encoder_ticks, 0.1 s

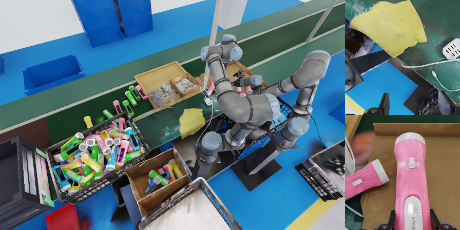R joints -48 -109 -132 14 76 15, 563 -61 97, 65 26 -71, 37 -93 0, 42. L joints -94 -83 -94 -105 96 -63, 373 173 327, -20 12 -97, 82 -52 -23, 62. Camera -461 643 1186, 58 -11 -81, -18 -98 0
1507,805,547,2208,2910,2216,42,979,1106,983,848,3140,1333,62

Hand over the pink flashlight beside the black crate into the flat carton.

1496,789,551,2217,2902,2224,2,979,1106,983,848,3140,1333,62
